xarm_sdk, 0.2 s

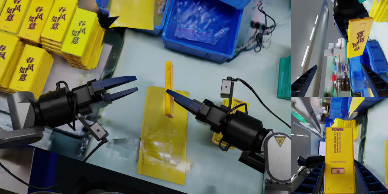R 359 -27 218, 26 95 -19, 6 -22 -97, 64. L 348 82 279, 57 -82 0, 0 -1 -100, 102. Camera 175 -6 1013, 20 6 -98, 28 -96 0
right.set_servo_cartesian([359.2, -27.4, 218.2, -101.2, -6.7, -14.2])
right.set_gripper_position(528)
left.set_servo_cartesian([348.1, 82.2, 278.7, -89.8, -0.3, -145.3])
left.set_gripper_position(846)

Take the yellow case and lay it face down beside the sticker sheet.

right.set_servo_cartesian([356.4, -38.0, 205.7, -108.9, -11.0, -12.5])
right.set_gripper_position(420)
left.set_servo_cartesian([348.1, 82.3, 278.7, -89.8, -0.3, -145.3])
left.set_gripper_position(847)
